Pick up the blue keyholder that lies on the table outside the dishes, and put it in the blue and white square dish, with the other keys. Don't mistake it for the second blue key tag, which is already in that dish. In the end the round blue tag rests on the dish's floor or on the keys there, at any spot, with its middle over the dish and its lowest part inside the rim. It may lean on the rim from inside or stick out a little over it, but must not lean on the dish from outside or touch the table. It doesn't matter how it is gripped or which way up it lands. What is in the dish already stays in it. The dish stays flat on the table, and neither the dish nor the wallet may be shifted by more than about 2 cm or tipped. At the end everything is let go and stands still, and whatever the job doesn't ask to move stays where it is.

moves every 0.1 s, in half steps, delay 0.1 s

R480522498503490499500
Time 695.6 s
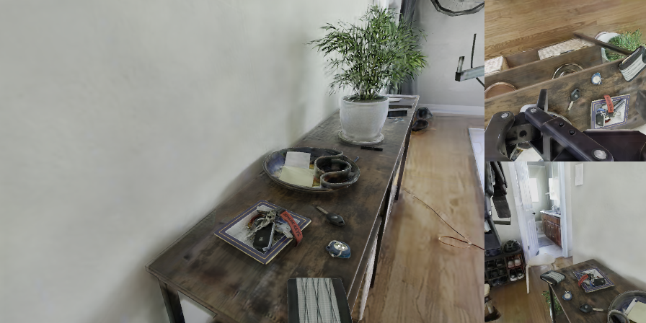C523 R601508362479596483429473434088e672436268

R459544495505480499500
R459544495505480499500
R452554495506476497493
R447560495508472498493
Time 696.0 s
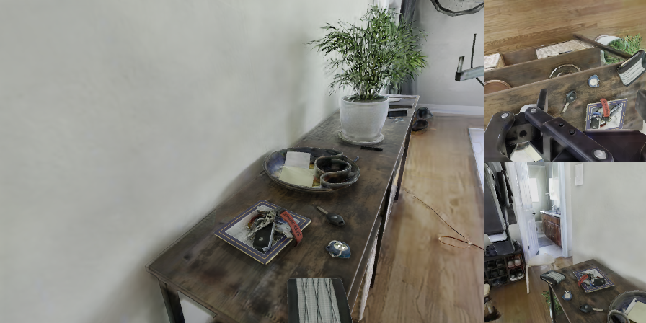C523 R596512361481597483434474429087e671435270

R440566496509468496495
R454554496508474498500
R453556498509472496495
R450558499511470497495
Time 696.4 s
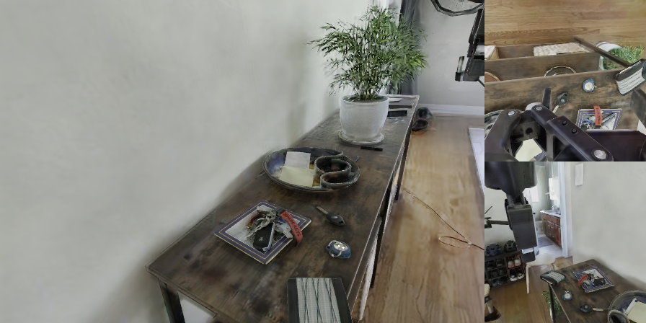C523 R588521359484597483443477421081e668433275

R442566497511466497495
R455554497508474498500
R454558499509472496500
R451560502509470496500
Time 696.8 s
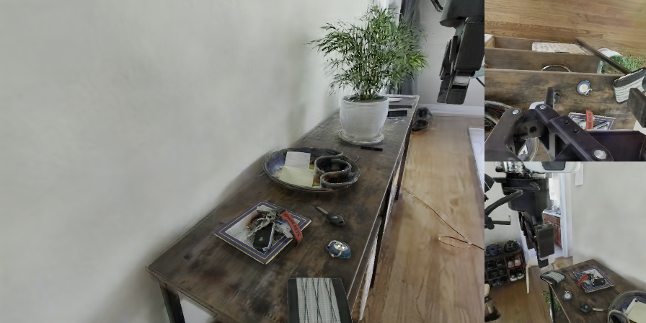C523 R580530358488598485455481413076e663431280

R443566499511466497500
R454554499508474498500
R452558500508472498491
R447560500508470498491
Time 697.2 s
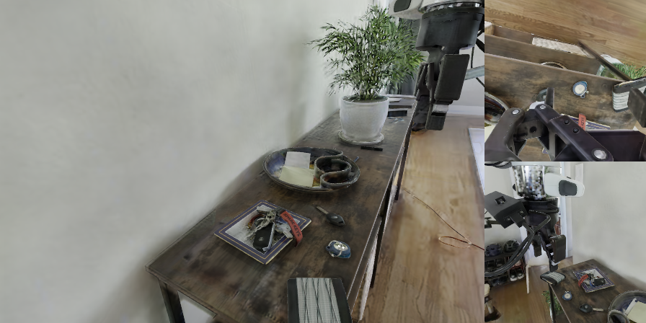C523 R572538357491599487467485407075e656429286

R439566497508466498494
R451554497506474497500
R448558498506474497496
R444560500508472498500
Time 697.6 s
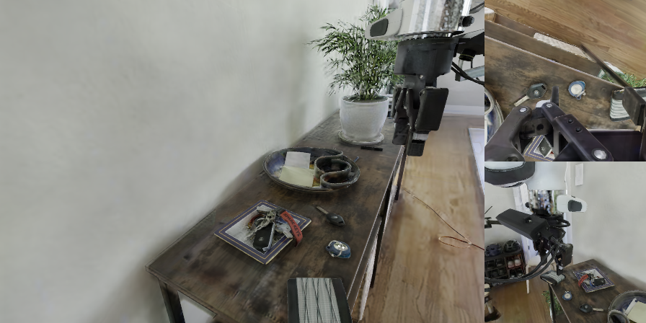C523 R565547356494599490480489403067e648428291

R437566501507468500500
R448554502505474499500
R445558503505472499496
R442562504505470499500
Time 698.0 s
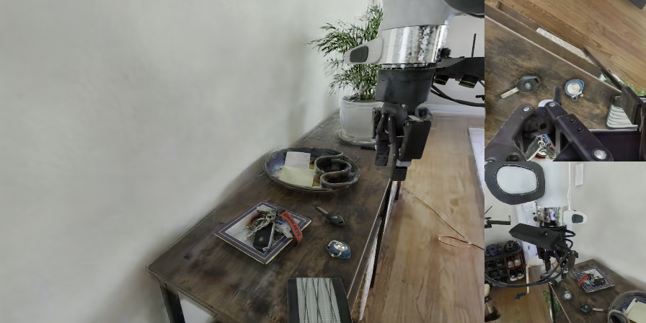C523 R558556354497600493493493400062e638428295

R436572503505468499500
R447558504505476499500
R449564505505474499496
R453564505505474499500
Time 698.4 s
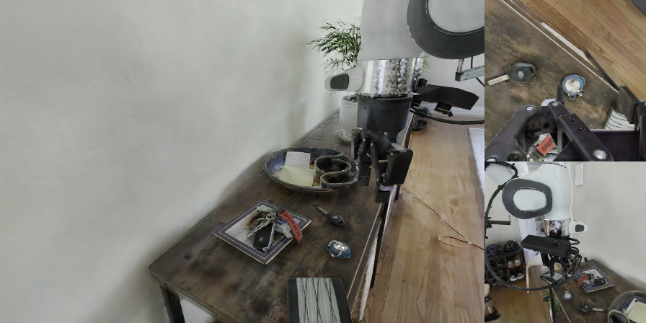C523 R551565353499600496507496400058e627429299

R455562506505474499500
R458558506504476500500
R465544505503482499500
R471538506502486501500
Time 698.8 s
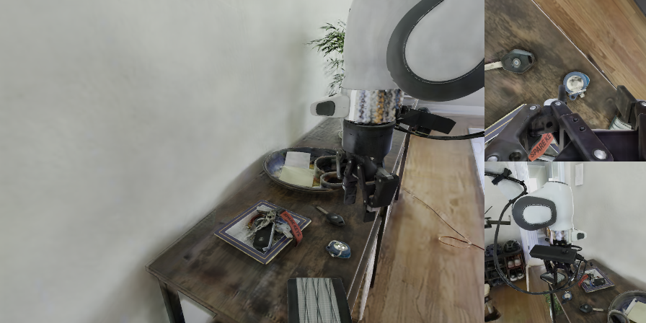C523 R547574353501600499519499402054e617432301

R474530506502490501500
R476526505501492503500
R479522504501492503500
R479520504501494503500
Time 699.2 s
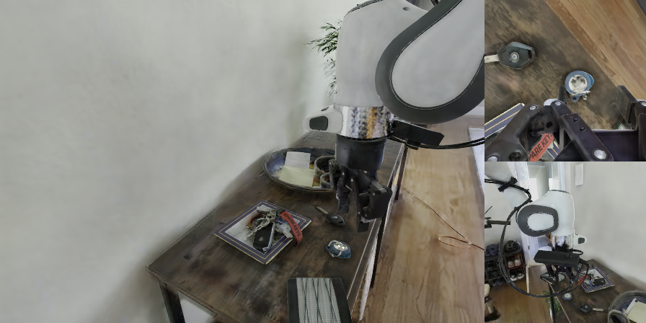C523 R545579353501600500523500403054e611434302

R482520503501494503500
R482520503501494503500
R482518503
R484512504
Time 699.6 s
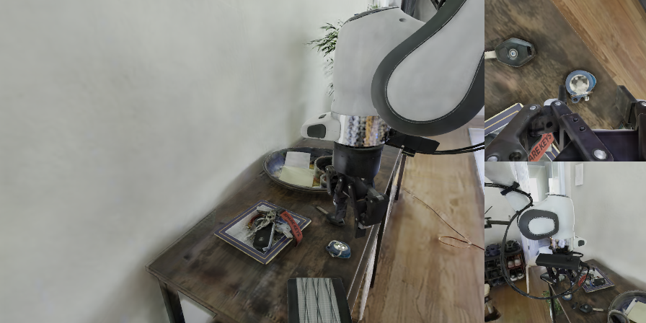C523 R544582353501600501526500403054e609435303

R485506505
R486502504
R488500505
R491500504
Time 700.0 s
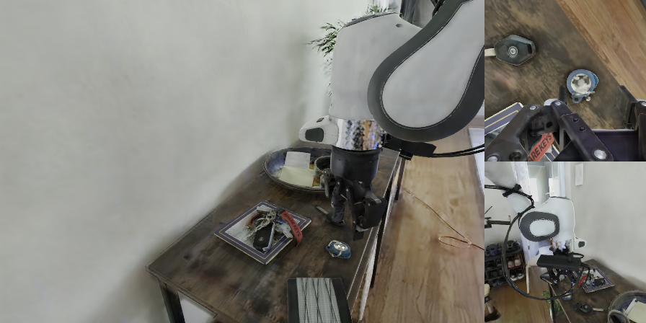C523 R543583353501600501526501404054e607436303

R495502501
hold
hold
hold
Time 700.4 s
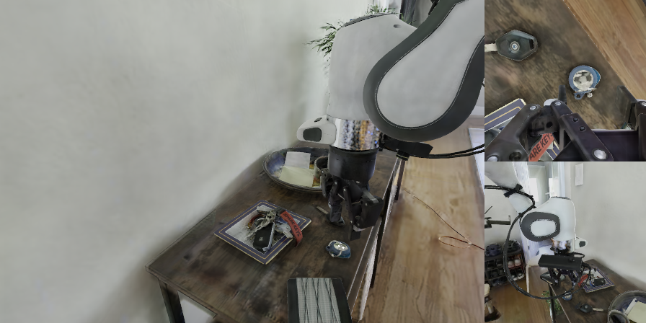C523 R542583353500600501527501404054e607436304

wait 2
R499516502500490500500
R498532503500482500500
R499542506499478497500
R499534506499484497500
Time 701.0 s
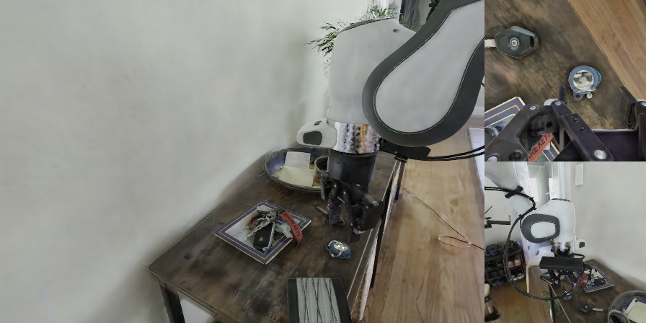C523 R541585353500600501532501405054e605437304

R499532506501492498500
R497526505
R498524503
R499522502
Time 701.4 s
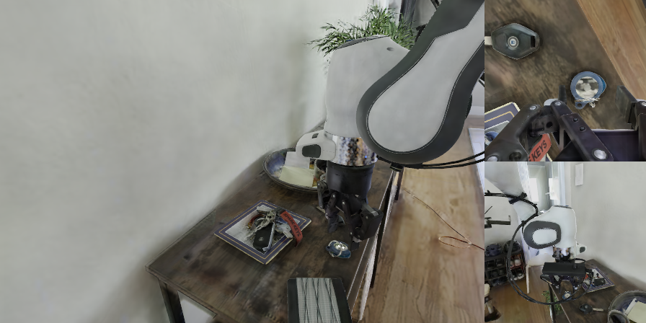C523 R541590354501600501537501407054e601439306

R499518502
R499518502
R499518502
R499516502
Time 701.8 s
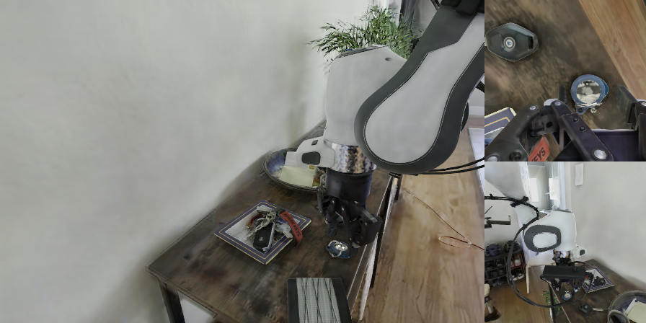C523 R541593354501600501537501407054e599441307

R499510502
R499506502
hold
hold
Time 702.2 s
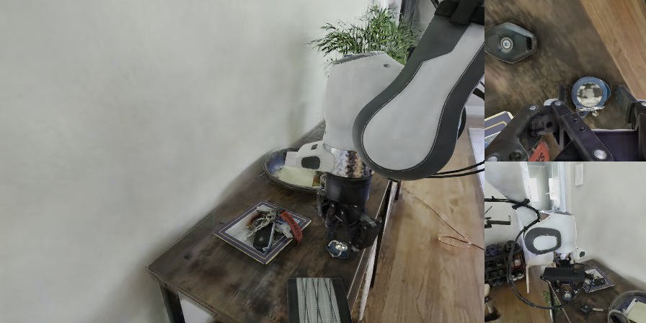C523 R541595354501600501537501407054e598442307

hold
R501500503500500500460
R501500503500500500460
R500500500500500500460
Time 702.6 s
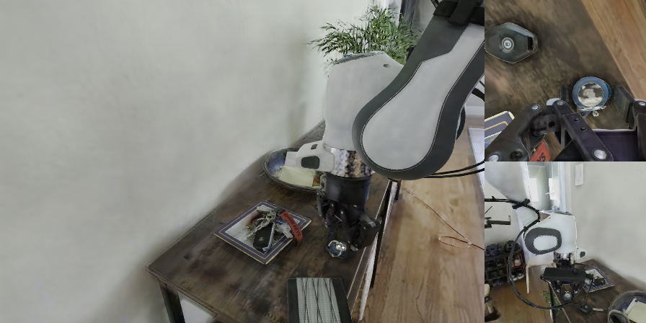C523 R541595354501600501537501407046e598442307

R500500500500500500460
R500500500500500500465
R500500500500500500465
R500500500500500500465
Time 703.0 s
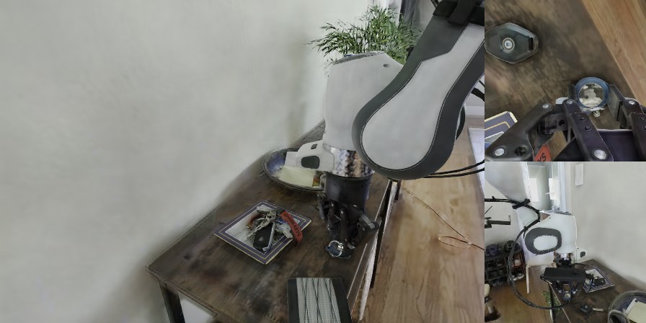C523 R541595354501600501537501407036e598442307

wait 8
R500470500
R500440500
R503396499
R509358496498502499490
R506336494498512496490
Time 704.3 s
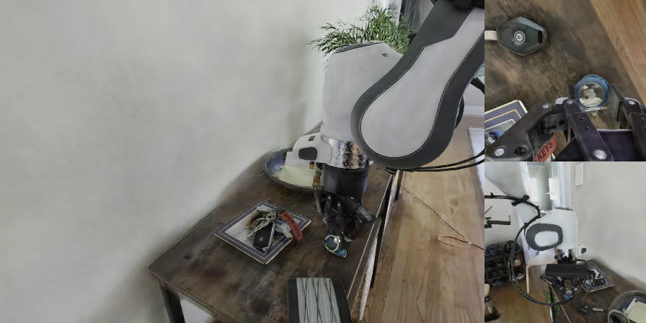C523 R539589355499600501538502407036e602439306

R502328489498518496490
R479362493498520496490
R459400499499520497490
R446436506500520496490
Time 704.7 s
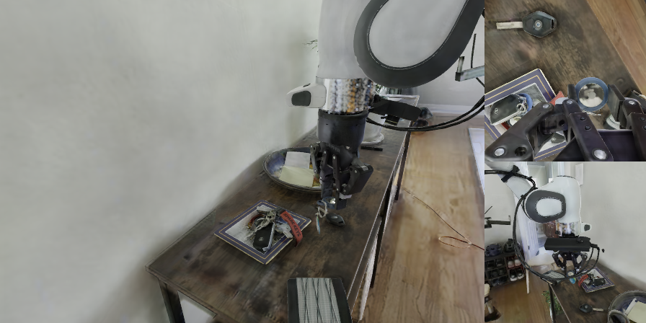C523 R535567356498600500532501405036e614433302

R435468513501520491490
R424486516501520491490
R415498520499520490490
R409508522498520492490
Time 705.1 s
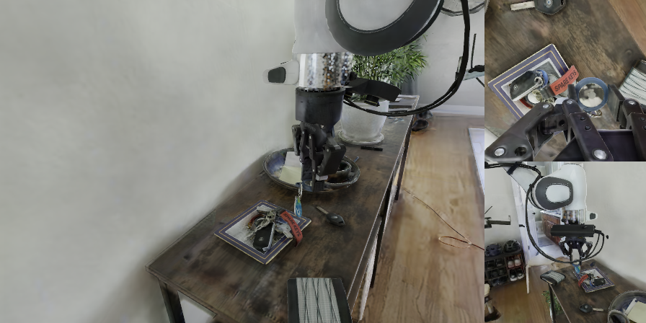C523 R525560359497600501524502403036e611434302

R405510521498520492490
R404510523498520492490
R409520522498520492490
R417528519500520493490
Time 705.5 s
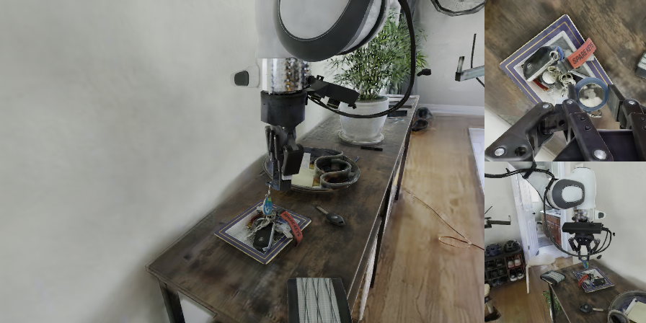C523 R512561362497600501517501401036e601439305

R429532515500518493490
R443530511500516493490
R459522507498512492490
R470518504498512492490
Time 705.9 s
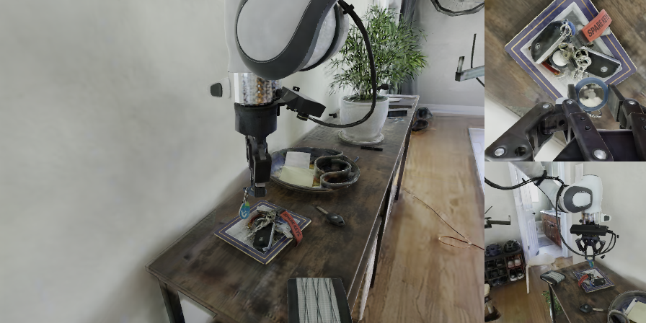C523 R501566365498600501511501401036e592446307

R479518500499510495490
R485516498499510495490
R488516497499510495490
R489514498499510495490
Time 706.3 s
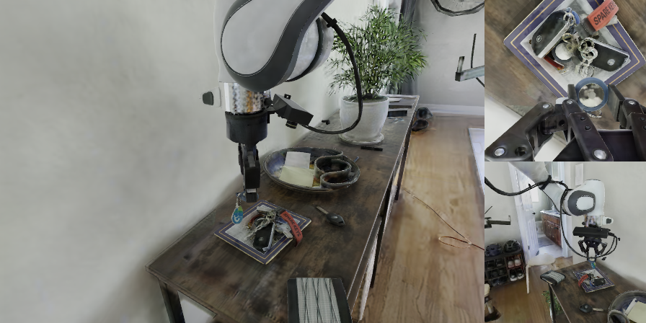C523 R498569366498600500508501400036e588449308

R489514498500510496490
R490514497500510496490
R490512497500508496490
R493506496500506496490
